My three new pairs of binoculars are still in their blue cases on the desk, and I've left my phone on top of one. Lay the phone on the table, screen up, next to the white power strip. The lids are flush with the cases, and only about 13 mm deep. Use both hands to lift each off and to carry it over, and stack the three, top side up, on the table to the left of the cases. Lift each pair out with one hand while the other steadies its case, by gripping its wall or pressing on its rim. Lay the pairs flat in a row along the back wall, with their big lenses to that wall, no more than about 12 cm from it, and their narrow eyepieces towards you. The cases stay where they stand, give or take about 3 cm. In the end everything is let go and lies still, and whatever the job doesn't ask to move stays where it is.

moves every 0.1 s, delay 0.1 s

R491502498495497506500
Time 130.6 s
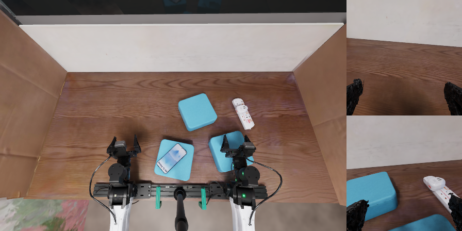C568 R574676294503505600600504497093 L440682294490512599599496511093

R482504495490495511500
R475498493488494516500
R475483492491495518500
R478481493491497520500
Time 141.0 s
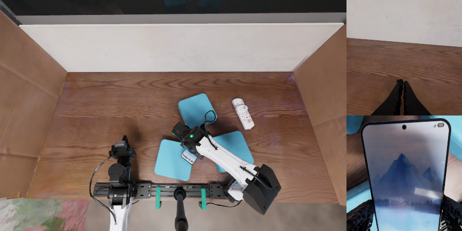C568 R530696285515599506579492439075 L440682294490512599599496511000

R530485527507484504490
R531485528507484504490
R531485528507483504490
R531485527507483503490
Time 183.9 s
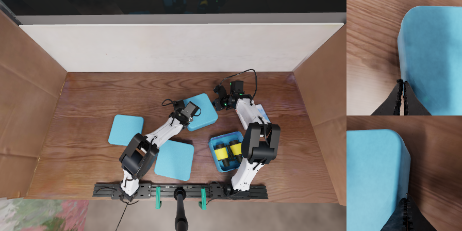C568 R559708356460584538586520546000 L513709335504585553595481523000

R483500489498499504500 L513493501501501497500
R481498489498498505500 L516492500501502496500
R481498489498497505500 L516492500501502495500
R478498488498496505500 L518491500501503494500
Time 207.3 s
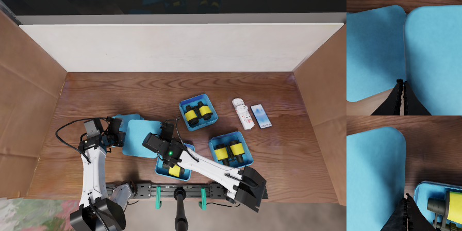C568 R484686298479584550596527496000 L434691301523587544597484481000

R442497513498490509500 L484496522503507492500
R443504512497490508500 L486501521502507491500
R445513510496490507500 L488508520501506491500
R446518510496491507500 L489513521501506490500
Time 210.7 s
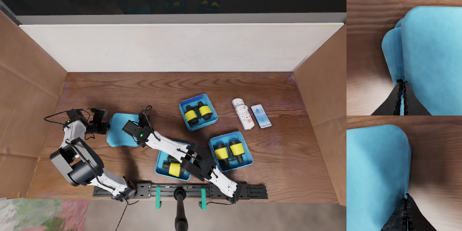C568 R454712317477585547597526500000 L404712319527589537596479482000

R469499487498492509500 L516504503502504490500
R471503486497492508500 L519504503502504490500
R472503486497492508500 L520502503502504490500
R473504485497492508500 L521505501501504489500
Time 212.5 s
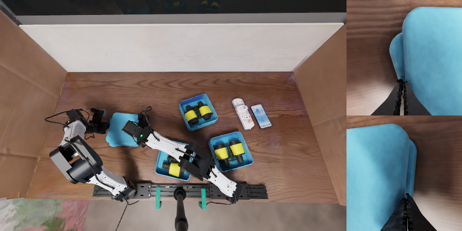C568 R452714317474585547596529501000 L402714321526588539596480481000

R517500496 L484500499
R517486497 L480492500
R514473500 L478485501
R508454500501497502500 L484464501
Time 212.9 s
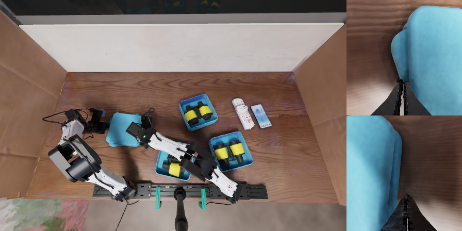C568 R457716316476586545596527501000 L401713321529588538595476481000

R508443498500497501500 L489448501502502503500
R508444495501492502500 L500449497503507505500
R507444495503487505500 L508452496507511509500
R515457489504482504500 L519465492508516510500
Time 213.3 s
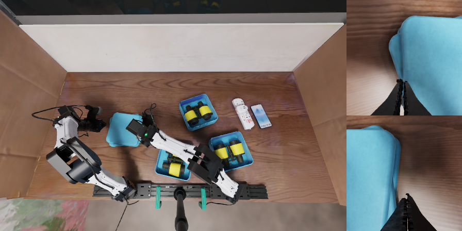C568 R460704314475587543597525504000 L401703319531588535594475479000

R525476481503478501500 L528478488506519510500
R528493477502475499500 L537492481503520508500
R529499476502474498500 L537497479502520508500
R527498475503474499500 L535497479503520509500
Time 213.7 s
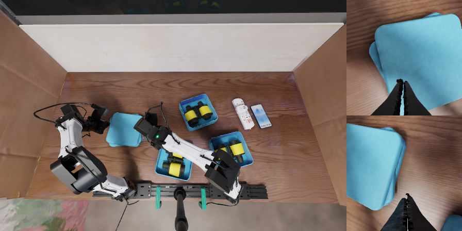C568 R467696310465584541593528522000 L412696316532588535590483461000

R526495475504473500500 L533495480503521510500
R525494475505473500500 L533496480503521509500
R525495475506473501500 L532497480503520509500
R525497474507473501500 L533498479503520509500
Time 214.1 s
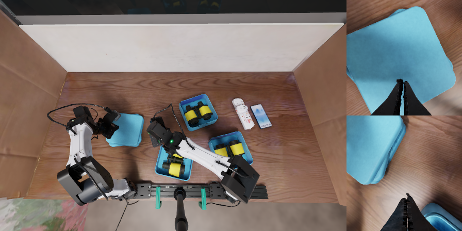C568 R476695303457582536586526544000 L425695310534588532581490442000

R526498474507473501500 L532498480504520509500
R525498474507473502500 L532498481504520509500
R525498474507474502500 L531499481504519508500
R525499473508474503500 L532499481504519508500
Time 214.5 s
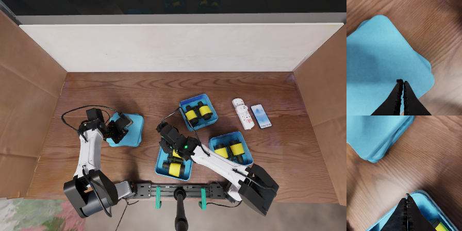C568 R485694297448579531573523564000 L438694305536589528566497425000

R524499473509474504500 L531500481504519508500
R524499472509474504500 L531500481503519508500
R524499472509474504500 L530500481503518508500
R523499472510474504500 L530501481504518507500
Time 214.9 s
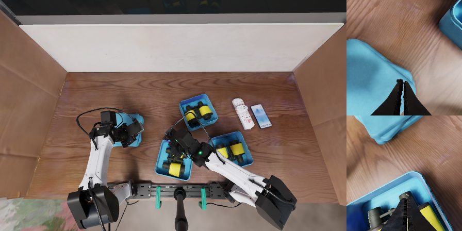C568 R493693290440575526557518580000 L451694299538589524548504412000

R523499472511474505500 L530501481504518507500
R522500471512474506500 L530501482504518507500
R523500471512474506500 L530501483504518507500
R522501471512474506500 L529501483504517507500
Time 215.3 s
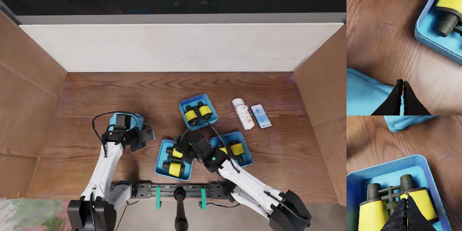C568 R502693283432570521539510592000 L464694293539590520527510404000

R522502470512475507500 L529502483504517507500
R522507469512475507500 L528505484505516507500
R520509469512476507500 L525507485505514506500
R512507475508481505500 L513507489503508505500
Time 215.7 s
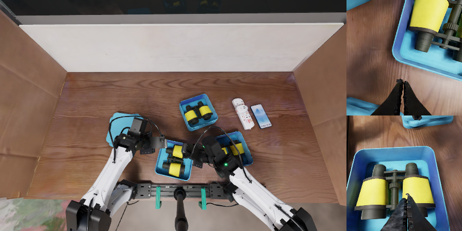C568 R510693277425564517521499598000 L477694287540590516503516401000

R508507478507483505500 L507511492502505505500
R507508481505486505500 L506513495502504505500
R507510482504488504500 L505515494501504505500
R505508483503489504500 L502515495501503504500
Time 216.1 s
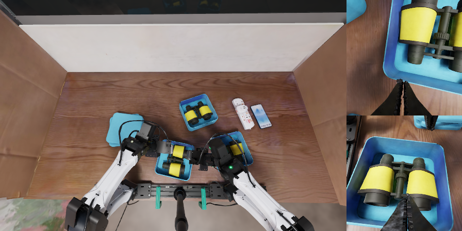C568 R514695273421561513509491599000 L483696285541590515493519402000

R504507485502491504500 L499516496500501505500
R504507486501492504500 L498515496499501505500
R502506488500493503500 L496512497499500505500
R502505488500494503500 L496512498499500504500
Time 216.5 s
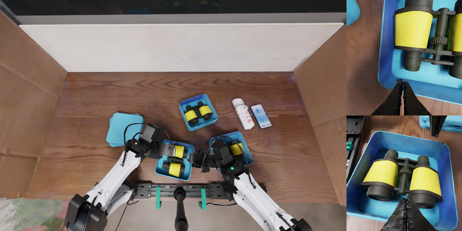C568 R516697271420559511504487599000 L486699283541590514489521403000

R502506488500494503500 L497512498500500504500
R502506488500495503500 L496511498499500504500
R502506489500494503500 L496511497499500504500
R502506489500494504500 L496511498500500504500
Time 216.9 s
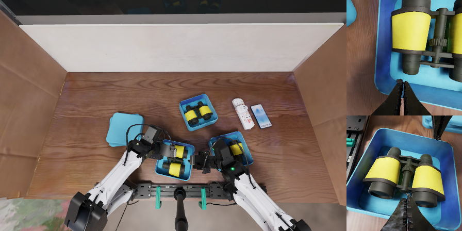C568 R517698269419558510501485599000 L487701283541590514487521403000

R501505490499495503500 L496510498499500504500
R500504490498496503500 L494508499499499504500
R499502492498496503500 L493507500499498504500
R500502492498497503500 L493506500500498504500
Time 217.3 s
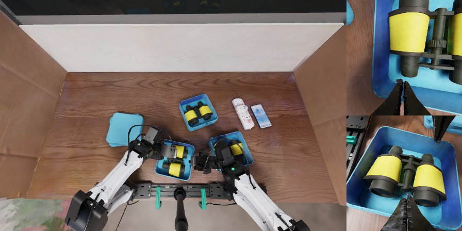C568 R517699269419557509500484599000 L487702282541590513486521403000

R499502492498497502500 L493506500500498504500
R499503492498497502500 L493506500499498504500
R499502493498497502500 L495504500500499503500
R499501495499498502500 L496503500
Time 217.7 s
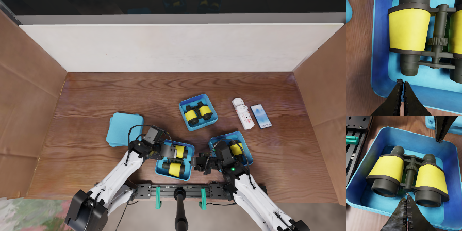C568 R517699268418557508499485599000 L487703283539591514486521403000

R500500498 L497502499
L498501499
hold
hold
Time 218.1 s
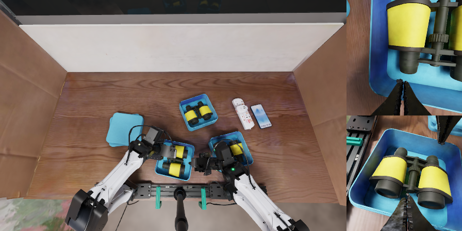C568 R517699267417555506497485599000 L486704283538591514486521403000

hold
R502500503500500499500 L503499502499502501540
R505499505500499498500 L507499505499504501540
R504501504498498498500 L507507506496504503531
R500499506498498499500 L509510507495504503510
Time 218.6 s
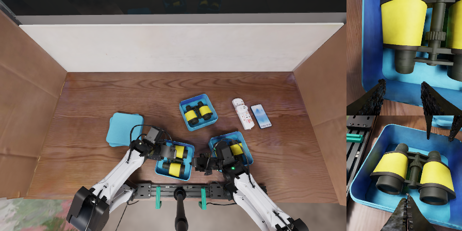C568 R519701266418557504498489599000 L486706282536593510485516402042

R496498507498498499500 L509512508494503503505
R496499507497499499500 L509510508495503503500
R496496508498499499500 L509504509498503501500
R497497508498500499500 L508503509499503501500
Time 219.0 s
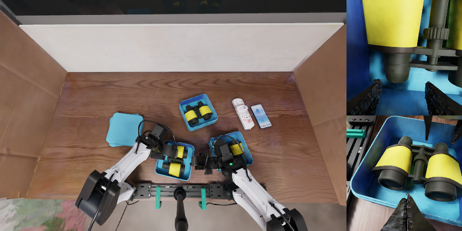C568 R519704266419559499496496600000 L486712281530595500483506402049

R498499507498500498500 L506504508498502501500
R498501506498500498500 L505506508498502502500
R499500506 L504503507
R500503506498501497500 L503504506499501502500
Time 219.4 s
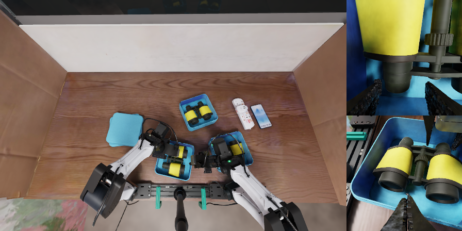C568 R518704267419559496495499600000 L488715281529596496480502402049

R501505506498501496500 L504504507499501502500
R501506506497501496500 L503505507
R502508506498501495500 L503505506499501502500
R503509506497502494500 L503505506
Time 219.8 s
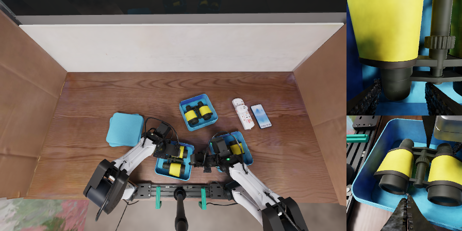C568 R518705267419558493494503600000 L489716281528596493479499402049

R503509506499502494500 L503504506499501502500
R504509506500502494500 L502502507
R505508505500502494500 L502501507
R505508505501502493500 L501500508
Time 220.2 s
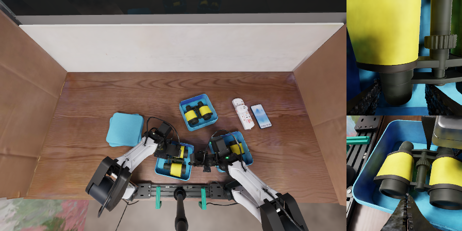C568 R517705267418557491493506600000 L490717281528596491477497403049

R505508506501502493500 L501500508
R505508506501502493500 L501500508
R504507506501502494500 L501500507
R504507506502502494500 L500500507
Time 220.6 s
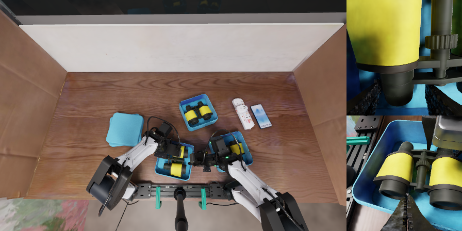C568 R517705267418557491493506600000 L490717281528596490477497403049

R505507505502502494500 L500500507
R505508505501502494500 L500500506
R504507505502502494500 L499499505
R504507505502502494500 L499499504
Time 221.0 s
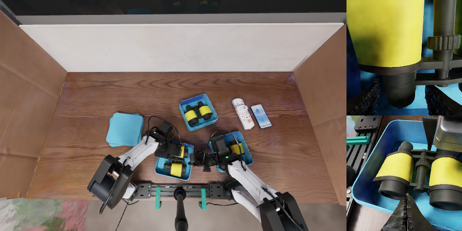C568 R517705267418557491494506600000 L490717281527596490477497403049

R505507505502502494500 L499499505
R505507505502502494500 L499499504
R505507505502502494500 L499499504
R504507505502502495500 L499499503
R504507504502502495500 L499499503
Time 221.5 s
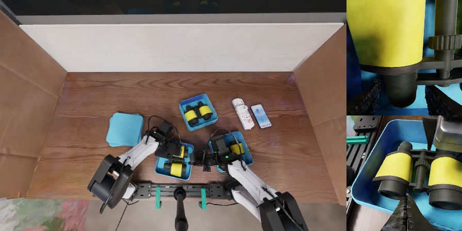C568 R517705267419557491494506600000 L490717282527596491477497403049

R505507504501502495500 L499499502
R505507503501502495500
R504507503501502495500
R504507503501502495500 L499500501501500500460
R505507503501502495500 L499500501501500500460
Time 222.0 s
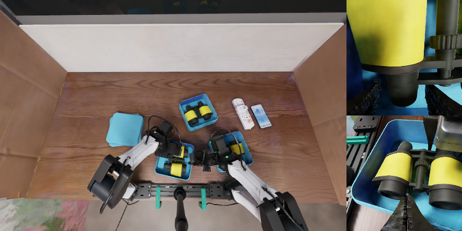C568 R517705267419557492494506600000 L490717282526596491477498403041

R505507503501502495500 L501500499500500500467
R504507503501502495500 L501500499500500500467
R504507503501502495500 L501500499500500500467
R504507503501502495500 L501496501501500499490
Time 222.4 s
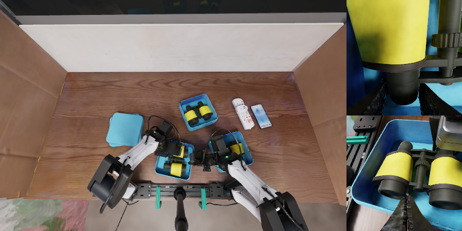C568 R517705268419557492494506600000 L490717283526596492478498403034

R505507503501502495500 L502493503503500498490
R505507503501502495500 L502486503505500497490
R505507503501502495500 L502479503507500495490
R504507503501502495500 L503470502506500495490
R504507503501502495500 L505464499503501495490
R504507502501502495500 L508459499501501494490
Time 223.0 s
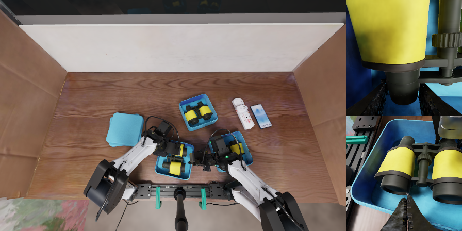C568 R517705268419558492494506600000 L488714284523597497479502402034

R504507502501502495500 L513453503502501492490
R505507503501502495500 L515453503503502491490
R505507503500502495500 L514455500503502490490
R505507503501502495500 L513463498502502491490
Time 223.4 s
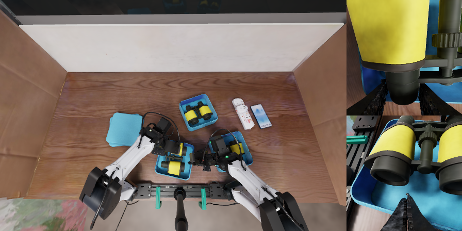C568 R517705268419558492494506600000 L487703284522597497479502402034

R504507503501502495500 L513469498502502491490
R503498504507501498500 L513475498501502491490
R502489505512501500500 L513478498501502492490
R502489504511501500500 L513481498501502492490
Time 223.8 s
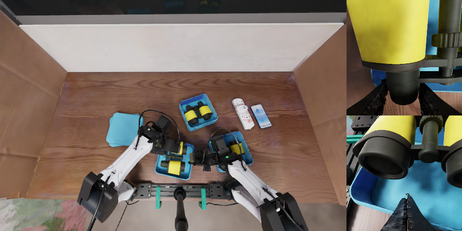C568 R518705269420559495495503600000 L487698284522597498479502402034

R500485499511500504500 L513483498501502492490
R498483494510498507500 L513484497501502492490
R497480493510498508500 L513484497501502492490
R496484493506497508500 L513484496501502492490
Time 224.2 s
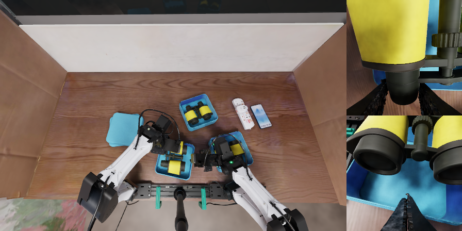C568 R519701270421561506498488599000 L487697284522597498479503402034

R496486492505497507500 L512486496500502492490
R496487491504497507500 L510491496499502493490
R496485492505496507500 L507496496498502496490
R495486491505496507500 L504499497499502498490
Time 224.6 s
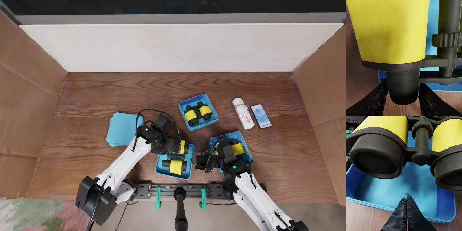C568 R520698271420558511499480598000 L489694284528596499479505402034

R496486491505496507500 L502500499
R496487491505496507500
R495490491502496507500
R495494491500496506500
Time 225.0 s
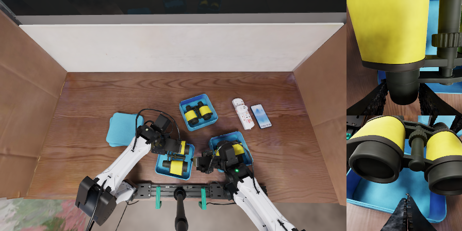C568 R520695270418556515500473596000 L490694284529596498479504402034

R495495491499496505500
R495494492499496505500
R495494492499496505500
R495494492499496505500
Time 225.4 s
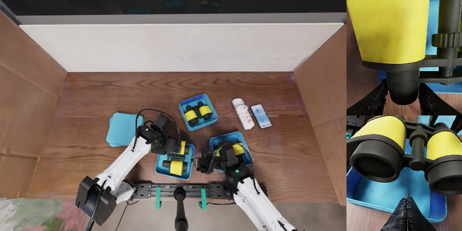C568 R520695270418555515499473596000 L490694284529596498478505403034

R495495493499497505500
R496496495499497503500
R498498497
hold
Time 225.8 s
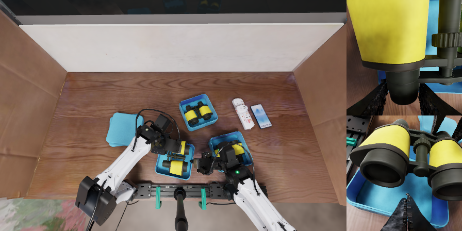C568 R519694268416552513498472596000 L490694284529596498478505403034

hold
hold
hold
R500498502
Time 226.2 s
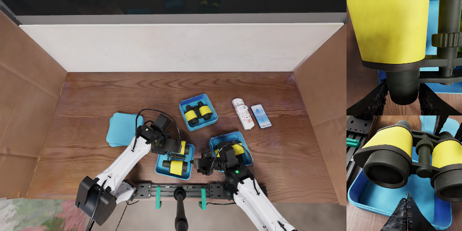C568 R519694268415552511497474597000 L490694284530596498478505403034

R500498502
R500497502
R500497502
R500497503
R500497503
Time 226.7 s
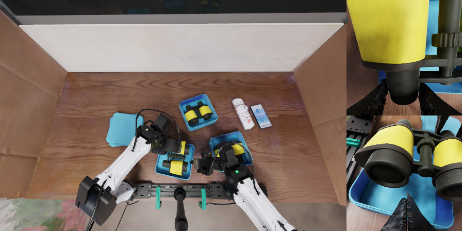C568 R519694268415552511497475597000 L490694284530596498478505403034

R500497503
R500498502
hold
hold
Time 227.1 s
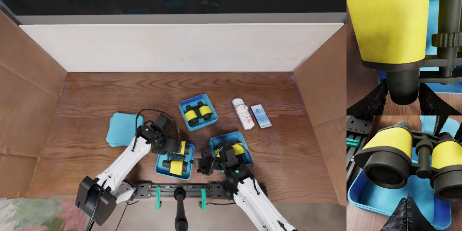C568 R519694268415552511497474596000 L490694284529596498478505403034

hold
R508500503496504497540 L492501512499493501490
R516501506491507494540 L485502525499486502490
R521501510490509492540 L480502535499480503490
R522500512491509491524 L478502542499477503490
R522502512491510491514 L478502543499476503490
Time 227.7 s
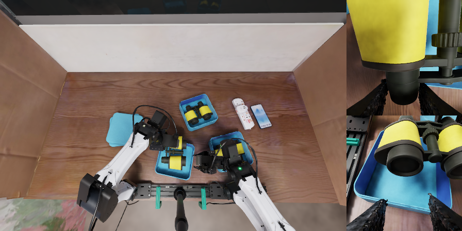C568 R523694269420559510503487599054 L486694290528596501490504401034

R523502512491510490500 L478502544500476502490
R524503512491510490500 L478502543500476502490
R524503512491511490500 L477502543500475502490
R525504511491511489500 L476502543500475502490
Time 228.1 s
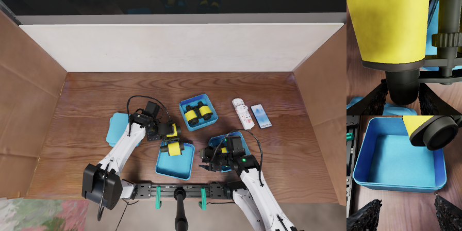C568 R531694273427568510514500599062 L479695303525597508513505401034

R525504510491512489500 L476503543500475501490
R526505511491513489500 L475503543500475501490
R526505510490513488500 L475503543501475501490
R527505509489514488500 L475502543501475501490
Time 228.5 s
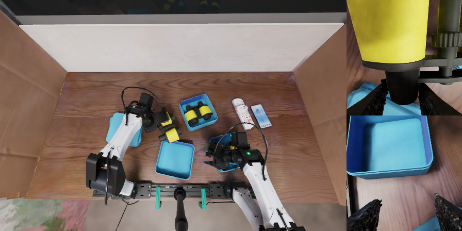C568 R538694276436576512527508596062 L473696316521597514537505407034

R527506509489516488500 L474502543501474500490
R528506509490517488500 L474503544501474500490
R528506508489517488500 L473503544502474499490
R528505508489518488500 L473503543502474499490
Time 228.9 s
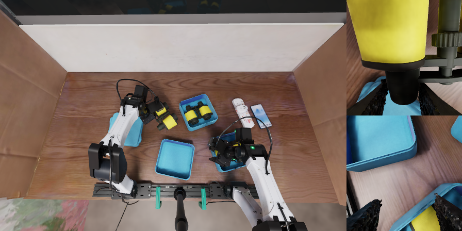C568 R546695280447584512541514590062 L466697329517596520557507418034

R528505508490518488500 L472503543502474499490
R528505507490519488500 L472503543503474499490
R529506507490519488500 L472503544503474499490
R529506506491520488500 L471503543503474498490
